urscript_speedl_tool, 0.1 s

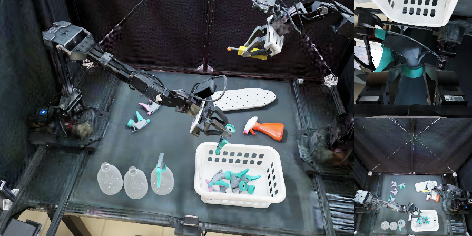R 198 490 700, -69 69 20, -27 1 -96, 19. L 151 649 530, 89 33 -31, 26 17 95, 26. Camera 900, 0 75 66, 100 0 0

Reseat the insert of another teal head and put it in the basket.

speedl(in_tool([-0.002, -0.078, -0.007, 0.13, -0.01, 0.20]), a=5) # right
rq_move(255) # right
speedl(in_tool([0.054, -0.009, 0.094, -0.12, 0.38, -0.03]), a=5) # left
rq_move(255) # left
